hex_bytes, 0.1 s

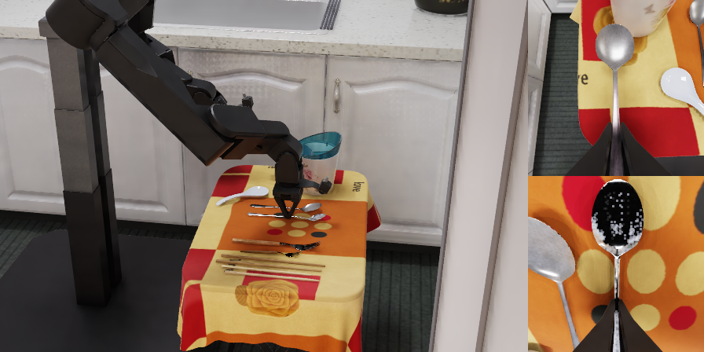R 61 1034 1809, -1 100 1, -18 1 -98, 4. L -65 953 2057, 57 81 -10, -17 0 -99, 9. Base. Camera 1052, 0 46 89, 100 0 0

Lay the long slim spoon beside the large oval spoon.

7FD7EF7FF8088037F6FFF800800800800800800FFF800800800
